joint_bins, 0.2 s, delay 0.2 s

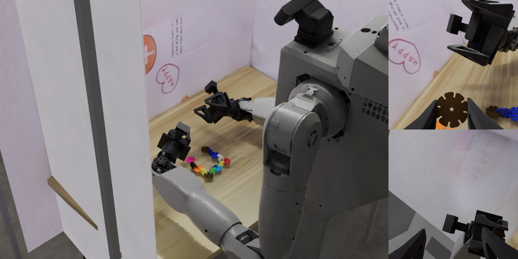R joints -1 -25 23 94 -82 -35 53, 494 -33 211, 23 85 47, 50 30 -81, 59. L joints -7 13 -4 -104 0 -10 62, 497 60 157, 35 -93 -7, -89 -31 -33, 31. Camera -574 1246 1542, 50 -57 -65, -76 -65 0

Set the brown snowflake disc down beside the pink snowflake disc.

125 123 134 128 122 133 127 170 129 130 124 127 114 153 124 75
